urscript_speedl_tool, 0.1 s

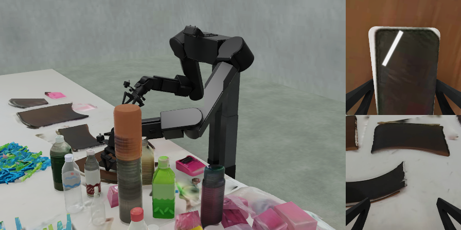R -244 661 1944, -61 70 -37, -52 0 85, 99. L -258 770 1482, -23 96 12, 46 0 89, 88. Base. Camera 800, 0 34 94, 100 0 0

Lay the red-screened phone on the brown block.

speedl(in_tool([0.000, 0.000, 0.000, 0.00, 0.00, 0.00]), a=5) # right
rq_move(2) # right
speedl(in_tool([0.011, 0.007, 0.002, 0.02, -0.01, 0.01]), a=5) # left
rq_move(57) # left
set_base([0.000, 0.000, 0.00])
